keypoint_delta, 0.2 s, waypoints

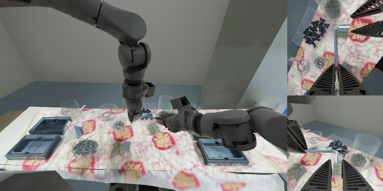R 80 415 431, -42 58 70, 86 1 51, 32. L -58 416 416, -10 98 17, 50 20 -84, 9. Base. Camera 557, 0 54 84, 100 0 0

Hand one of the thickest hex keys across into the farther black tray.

R492511509504501502496501498 L500500500496498508504502493 B500500500
